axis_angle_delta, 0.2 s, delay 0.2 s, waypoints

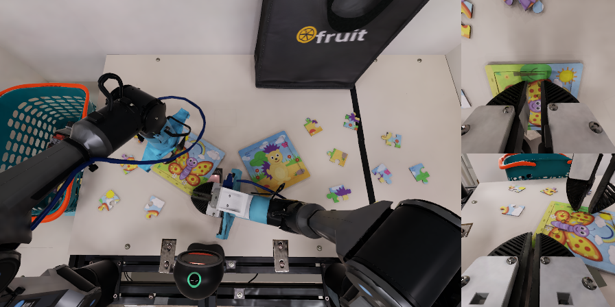R 194 63 21, 20 90 -38, 98 -21 1, 4. L 309 128 28, 2 2 -100, 85 -52 0, 17. Camera 143 -26 585, 28 1 -96, 1 -100 -1

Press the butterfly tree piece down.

right position: -0.7 -1.3 -2.6; rotation: -0.89 0.46 -0.03 5.6; gripper: 0.4
left position: -0.7 0.3 -1.8; rotation: -0.75 -0.66 -0.09 0.4; gripper: 1.6
